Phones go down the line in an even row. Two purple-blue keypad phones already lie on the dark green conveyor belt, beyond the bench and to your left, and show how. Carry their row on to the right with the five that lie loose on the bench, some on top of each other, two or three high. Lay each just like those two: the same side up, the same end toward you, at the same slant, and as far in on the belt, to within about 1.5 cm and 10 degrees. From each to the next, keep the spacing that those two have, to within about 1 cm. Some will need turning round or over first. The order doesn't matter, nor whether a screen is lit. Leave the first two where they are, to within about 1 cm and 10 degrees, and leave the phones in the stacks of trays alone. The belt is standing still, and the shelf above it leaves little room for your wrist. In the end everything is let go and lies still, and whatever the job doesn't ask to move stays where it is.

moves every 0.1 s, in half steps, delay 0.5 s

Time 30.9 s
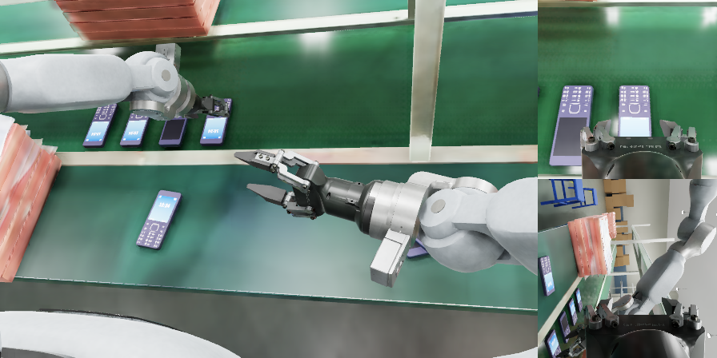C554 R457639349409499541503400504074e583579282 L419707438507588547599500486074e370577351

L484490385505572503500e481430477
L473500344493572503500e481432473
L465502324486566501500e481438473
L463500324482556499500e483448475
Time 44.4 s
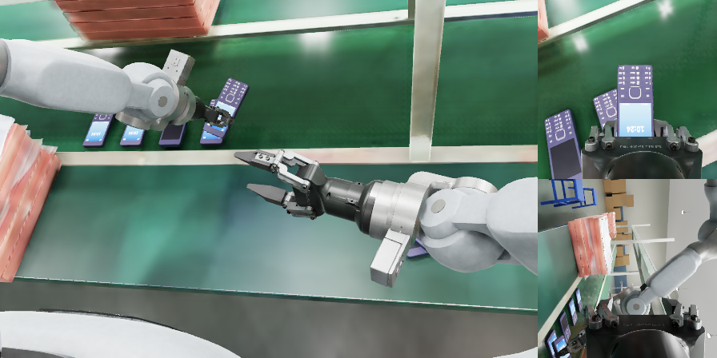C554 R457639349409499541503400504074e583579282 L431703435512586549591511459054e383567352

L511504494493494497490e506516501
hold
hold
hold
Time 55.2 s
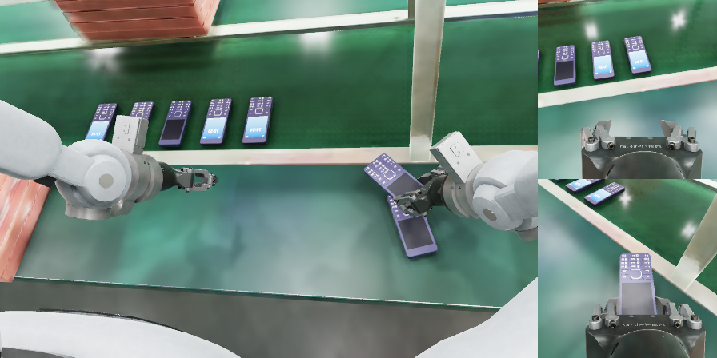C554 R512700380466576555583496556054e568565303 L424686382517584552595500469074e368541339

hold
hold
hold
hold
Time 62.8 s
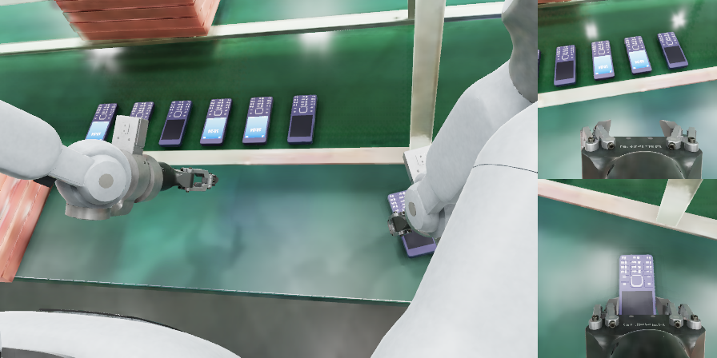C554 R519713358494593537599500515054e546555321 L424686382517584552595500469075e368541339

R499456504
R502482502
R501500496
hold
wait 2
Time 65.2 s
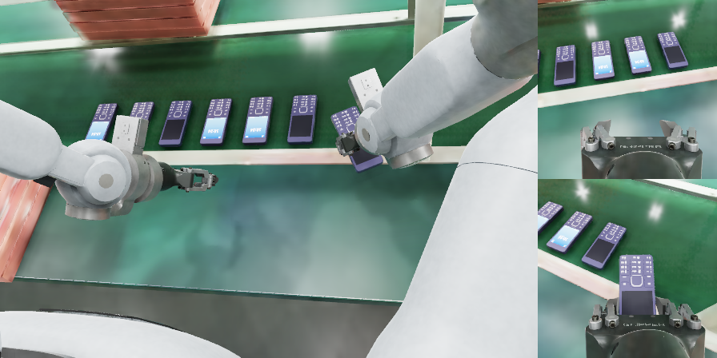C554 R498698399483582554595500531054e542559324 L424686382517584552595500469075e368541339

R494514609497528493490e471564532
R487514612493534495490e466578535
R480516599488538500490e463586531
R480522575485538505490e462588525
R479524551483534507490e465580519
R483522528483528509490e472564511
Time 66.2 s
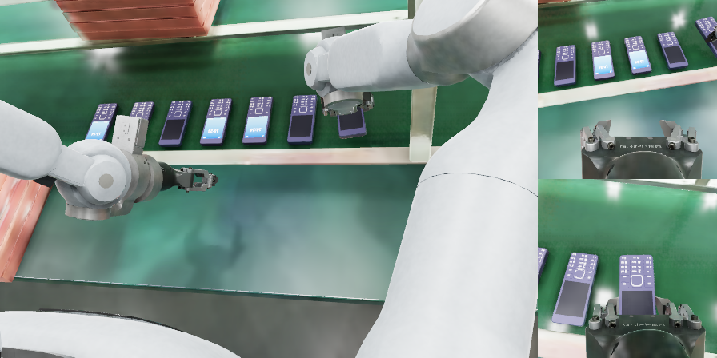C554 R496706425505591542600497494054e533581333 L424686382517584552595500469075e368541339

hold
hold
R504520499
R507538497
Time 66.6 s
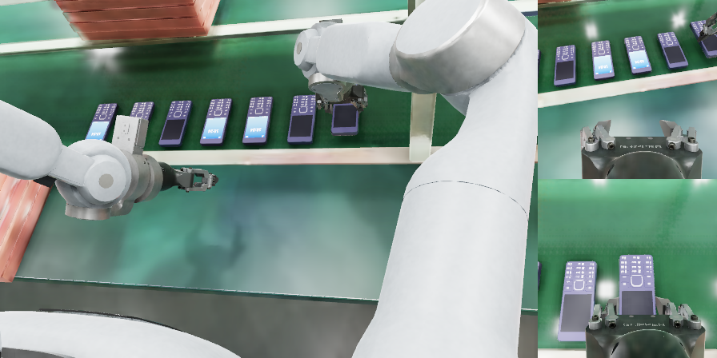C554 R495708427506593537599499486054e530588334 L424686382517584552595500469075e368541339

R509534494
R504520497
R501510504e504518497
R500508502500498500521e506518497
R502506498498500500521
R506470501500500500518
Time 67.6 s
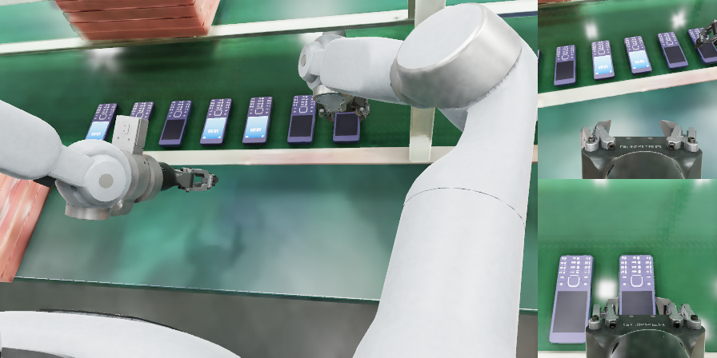C554 R495714426505593537599500487069e530591334 L424686382517584552595500469075e368541339

R501502496
R504502497
R504502497
R504502497
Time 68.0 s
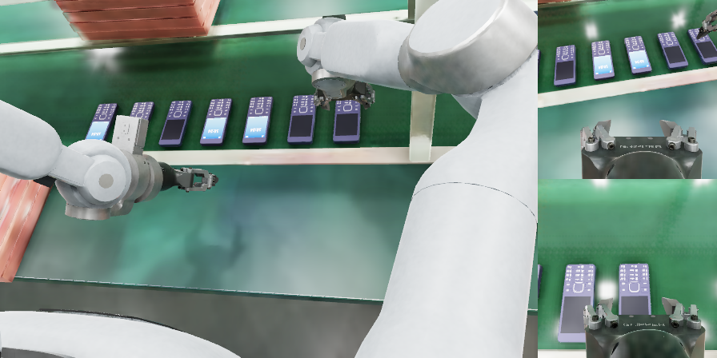C554 R495706427505593537599500487074e532588333 L424686382517584552595500469075e368541339

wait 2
R502498498e502496500
R500492492504500497500e506488499
R499484484507498497500e515476495
R494478471509496496500e523464492
R496474456509496494500e528454487
R495470442511494496500e532446484
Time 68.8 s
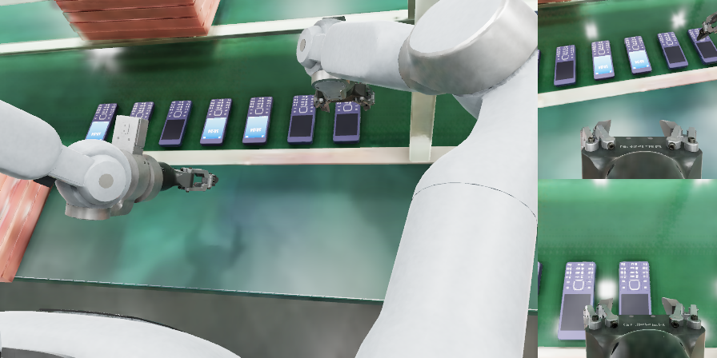C554 R495707426505593537599500487074e533587333 L424686382517584552595500469075e368541339

R496466427512494498500e535442479
R501468410509496496500e538440475
R500466402508498499500e534442473
R496468395506498501500e533444471
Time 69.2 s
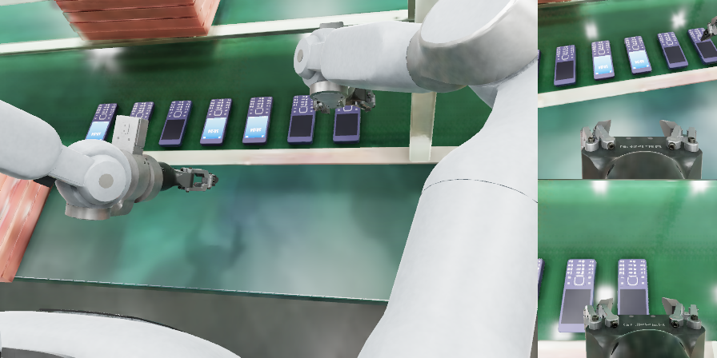C554 R496703421508590543599498487074e537581331 L424686382517584552595500469075e368541339

R503468396504500501500e531450470
R501472400505500503500e527456470
R500474414505502503500e521464474
R501480431e517474481
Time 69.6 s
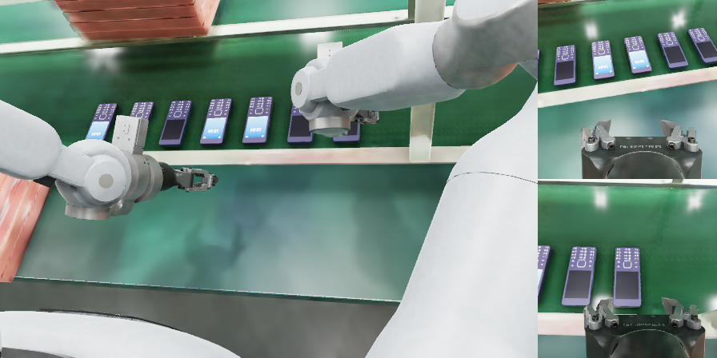C554 R496696406509586550599497488074e543570327 L424686382517584552595500469075e368541339

R496486458e510484488
R499494484e503492495
hold
hold
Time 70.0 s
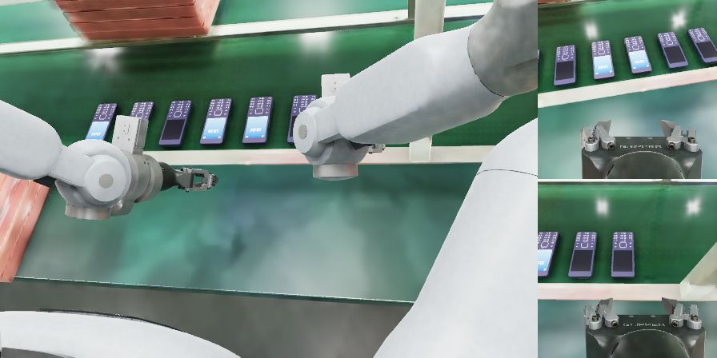C554 R497690387508584554599499486074e548562322 L424686382517584552595500469075e368541339

R498496502
R496496503
hold
hold
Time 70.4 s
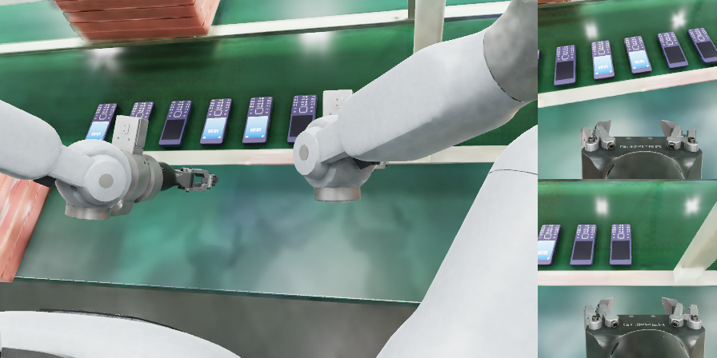C554 R497689382508584553599499486074e550559320 L424686382517584552595500469075e368541339

hold
hold
hold
hold
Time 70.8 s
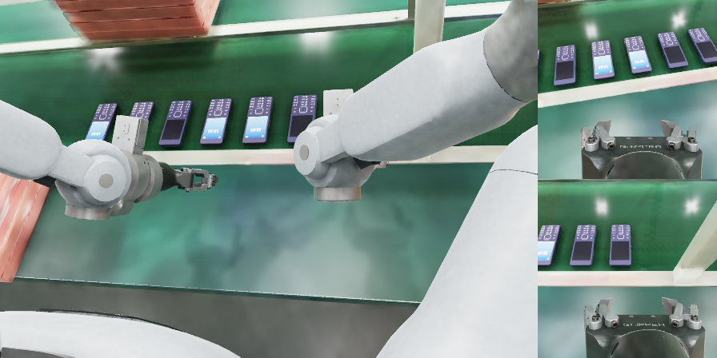C554 R497688382508584554599499486074e550559320 L424686382517584552595500469075e368541339

hold
hold
hold
hold
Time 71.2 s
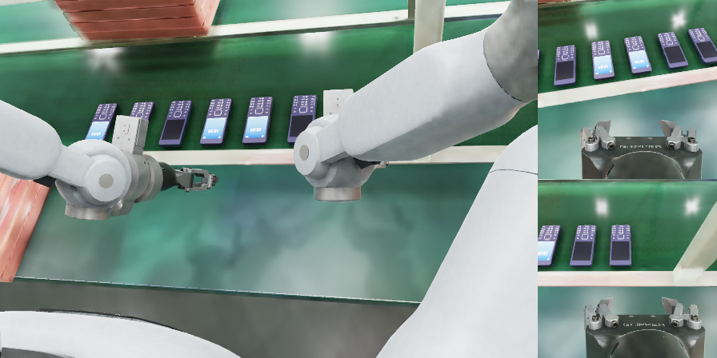C554 R497688382508584554599499486074e550559320 L424686382517584552595500469075e368541339

hold
hold
hold
hold
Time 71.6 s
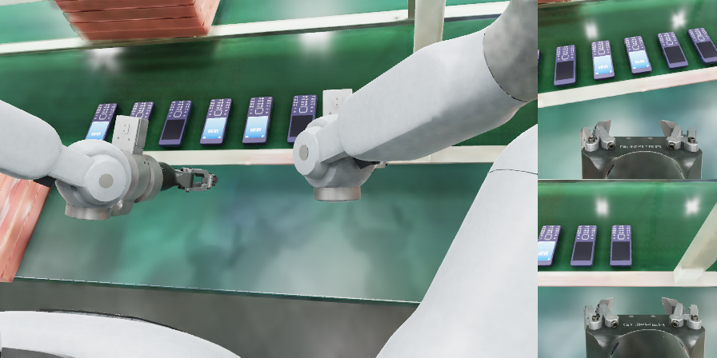C554 R497688382508584554599499487074e550559320 L424686382517584552595500469075e368541339

done
